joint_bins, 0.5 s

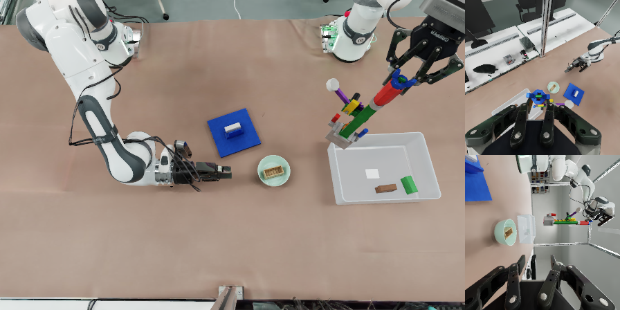R joints 19 52 7 -87 107 109 127, 619 6 179, 2 100 2, 0 -2 100, 58. L joints -76 -38 47 -117 22 120 1, 530 372 521, 38 -34 -86, -57 -82 8, 31. Camera 871 50 1022, -35 -4 -94, 0 100 -4

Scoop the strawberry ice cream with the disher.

128 128 128 128 128 128 128 174 145 199 86 152 131 129 1 0
